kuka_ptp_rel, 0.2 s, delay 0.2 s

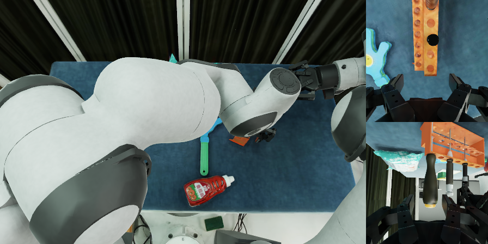R joints -9 39 -21 -99 63 76 -15, 552 -290 181, -8 94 -34, -99 -10 -4, 47. L joints -20 25 -28 -118 17 139 -82, 394 -185 112, -1 0 -100, -37 -93 0, 74. Camera 118 8 866, 37 3 -93, 8 -100 0

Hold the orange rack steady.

R: PTP_REL {A1 0.00, A2 0.06, A3 0.02, A4 0.10, A5 -0.01, A6 -0.02, A7 -0.06}
L: PTP_REL {A1 0.08, A2 -0.02, A3 -0.05, A4 0.07, A5 -0.01, A6 -0.06, A7 0.05}
